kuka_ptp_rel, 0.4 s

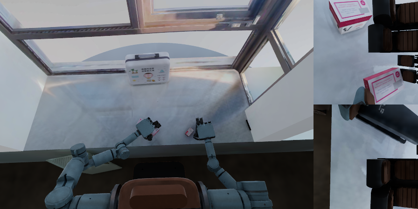R joints 92 -83 54 80 -87 -33 -100, 424 -324 63, -5 -20 -98, -93 36 -3, 116, tips -69 -50 120, -115 -187 106, -85 -192 107, -14 -82 62, 5 -92 52. L joints -131 -81 -4 67 103 -21 40, 443 33 61, 7 1 -100, 84 -54 5, 62, tips -73 72 109, -86 148 116, -60 153 113, -12 83 62, 8 92 54. Camera 77 -5 1244, 44 0 -90, -3 -100 -2

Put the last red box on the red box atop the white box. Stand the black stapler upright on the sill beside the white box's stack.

R: PTP_REL {A1 8.22, A2 -5.20, A3 -6.48, A4 -8.91, A5 -0.79, A6 5.07, A7 1.22}
R: GRIP(108.3)
L: PTP_REL {A1 1.67, A2 10.15, A3 -12.17, A4 8.98, A5 -17.61, A6 3.90, A7 18.60}
L: GRIP(61.0)
